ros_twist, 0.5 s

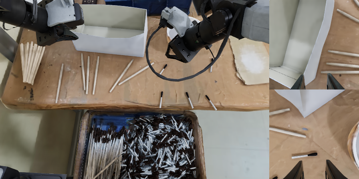R 384 -76 85, 23 42 -88, 79 -61 -9, 29. L 402 205 139, 34 -47 -81, -94 -21 -28, 28. Camera 59 10 553, 39 4 -92, 4 -100 -2

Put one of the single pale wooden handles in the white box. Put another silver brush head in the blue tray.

right_twist: {linear: {x: -0.089, y: -0.042, z: -0.013}, angular: {x: -0.14, y: 0.11, z: -0.37}}
right_gripper: {position: 0.029}
left_twist: {linear: {x: -0.049, y: -0.126, z: -0.037}, angular: {x: 0.04, y: 0.24, z: 0.31}}
left_gripper: {position: 0.029}
